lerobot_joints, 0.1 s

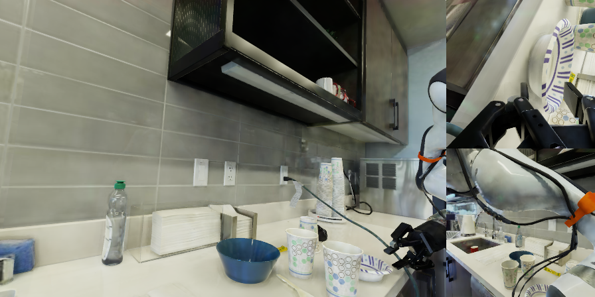R joints -14 33 -51 -122 73 88 -63, 399 -305 49, 56 64 -53, 35 40 85, 40. Camera 235 532 289, 76 -65 8, -65 -75 7
{"j1.pos": -13.8, "j2.pos": 32.8, "j3.pos": -50.5, "j4.pos": -121.9, "j5.pos": 72.6, "j6.pos": 88.0, "j7.pos": -63.0, "grip.pos": 48}

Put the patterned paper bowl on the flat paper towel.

{"j1.pos": -13.6, "j2.pos": 32.9, "j3.pos": -49.9, "j4.pos": -122.2, "j5.pos": 73.2, "j6.pos": 88.5, "j7.pos": -62.9, "grip.pos": 48}
